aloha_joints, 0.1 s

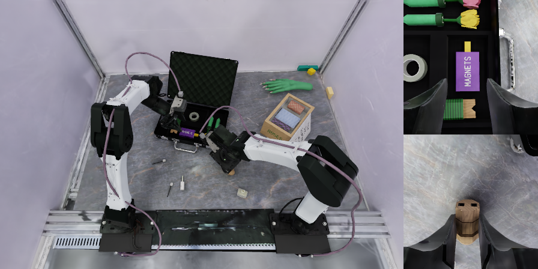R joints 49 99 58 -31 1 3, 213 -57 27, 22 23 -95, 72 -70 -1, 26. L joints -9 126 102 -72 53 97, 381 125 83, -20 -78 -59, -97 24 1, 47. Camera -112 15 859, 49 3 -87, 1 -100 -3
[-0.163, 2.201, 1.775, -1.257, 0.930, 1.699, 0.51, 0.860, 1.724, 1.012, -0.543, 0.012, 0.059, 0.28]

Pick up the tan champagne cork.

[-0.163, 2.201, 1.775, -1.257, 0.930, 1.699, 0.51, 0.873, 1.724, 1.012, -0.527, 0.032, 0.076, 0.00]
